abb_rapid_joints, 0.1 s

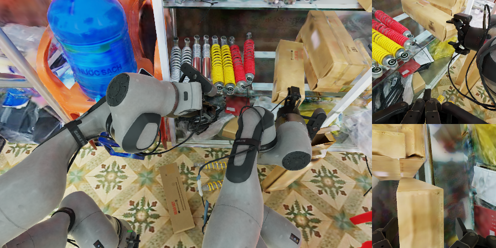R joints -36 -62 27 -165 85 168 27, 417 -436 514, 89 -30 -33, -31 12 -94, 89. L joints -45 -39 -6 -133 -16 141 12, 303 -131 605, 38 -64 -66, -84 -54 5, 0. Camera -119 -43 1143, 56 0 -83, -1 -100 -1
T_ROB_R: MoveAbsJ [-36.5,-62.3,27.3,-164.5,85.1,168.2,26.8], vmax, fine, tool0;
T_ROB_R: g_MoveTo 89.2;
T_ROB_L: MoveAbsJ [-45.0,-39.0,-5.7,-132.8,-15.8,140.9,11.9], vmax, fine, tool0;
T_ROB_L: g_MoveTo 0.4;

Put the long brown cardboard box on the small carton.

T_ROB_R: MoveAbsJ [-37.0,-56.5,27.0,-160.7,89.5,170.0,20.4], vmax, fine, tool0;
T_ROB_L: MoveAbsJ [-42.9,-44.3,-5.5,-135.1,-14.9,136.5,9.7], vmax, fine, tool0;
T_ROB_L: g_MoveTo 0.1;
